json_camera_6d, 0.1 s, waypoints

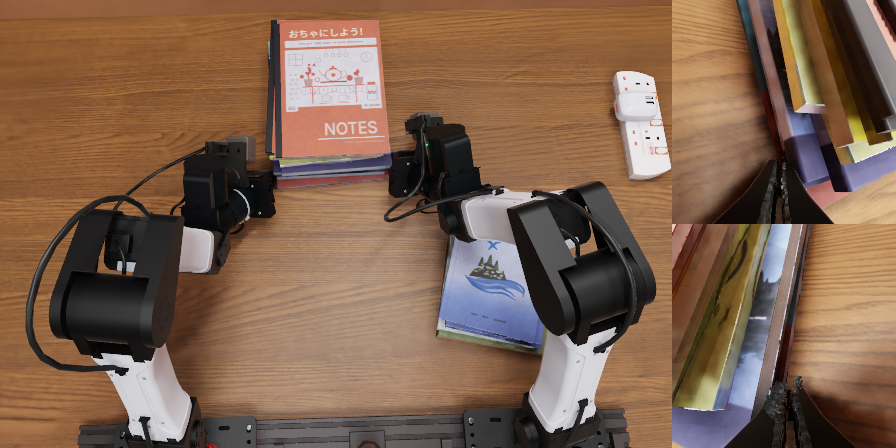R 96 -109 969, -45 -37 81, 89 -13 43, 0. L -111 -81 960, 44 -47 77, 88 4 -48, 0. Camera 897, 0 -32 -95
{"right": {"position": [0.096, -0.109, 0.969], "rotation": [0.057, -0.921, -0.386, 0.891, -0.127, 0.435], "gripper": 0.000}, "left": {"position": [-0.111, -0.081, 0.960], "rotation": [-0.192, -0.884, -0.426, 0.876, 0.041, -0.480], "gripper": 0.000}}

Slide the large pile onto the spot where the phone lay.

{"right": {"position": [0.071, -0.083, 0.958], "rotation": [0.049, -0.923, -0.381, 0.863, -0.153, 0.481], "gripper": 0.000}, "left": {"position": [-0.083, -0.056, 0.951], "rotation": [-0.156, -0.901, -0.404, 0.841, 0.093, -0.533], "gripper": 0.000}}
